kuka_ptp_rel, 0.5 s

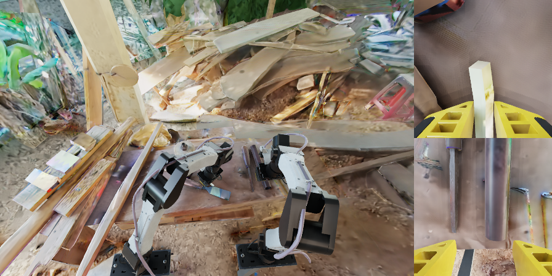R joints -14 80 55 -51 -4 -17, 274 -287 94, 24 1 -97, 6 -100 0, 48. L joints -44 127 95 -61 -11 -85, 315 -32 14, 11 17 -98, 65 -76 -6, 16. Camera -117 -11 826, 65 -4 -76, -7 -100 -1

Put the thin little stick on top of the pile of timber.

R: GRIP(47.9)
L: PTP_REL {A1 0.98, A2 -5.44, A3 12.44, A4 -11.73, A5 -0.38, A6 -0.37}
L: GRIP(0.0)
